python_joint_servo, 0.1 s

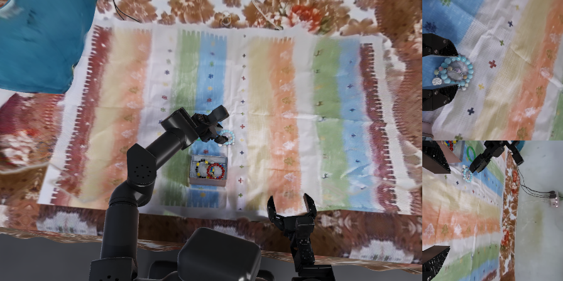R joints 45 -11 -6 -148 -10 25 3, 372 -227 198, 94 14 -30, 16 -99 3, 82. L joints -77 9 -102 -39 64 26 -31, 628 8 54, 27 -50 -82, -88 -48 1, 15. Camera 54 33 1357, 38 1 -92, 8 -100 2
right.servo_j([0.782, -0.185, -0.109, -2.580, -0.171, 0.433, 0.060])
right.gripper.move(0.082)
left.servo_j([-1.350, 0.163, -1.787, -0.677, 1.110, 0.448, -0.544])
left.gripper.move(0.015)

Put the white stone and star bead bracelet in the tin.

left.servo_j([-1.340, 0.149, -1.791, -0.647, 1.103, 0.432, -0.556])
left.gripper.move(0.017)
